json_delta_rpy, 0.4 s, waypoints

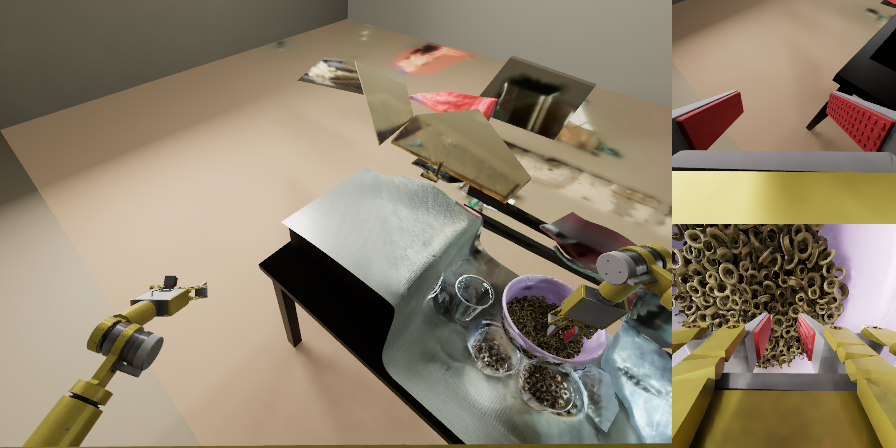R 436 -618 75, 1 0 -100, -43 -90 -1, 31. L 564 422 127, 73 1 -68, 0 -100 -2, 83. Base. Camera 60 0 927, 68 0 -73, 0 -100 0

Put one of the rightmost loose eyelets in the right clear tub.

{"right": {"position": {"x": -1.7, "y": -2.3, "z": -9.7}, "rotation": {"roll": -0.2, "pitch": 0.0, "yaw": 2.4}, "grip": 0.41}, "left": {"rotation": {"roll": 0.0, "pitch": -0.1, "yaw": 0.0}}}
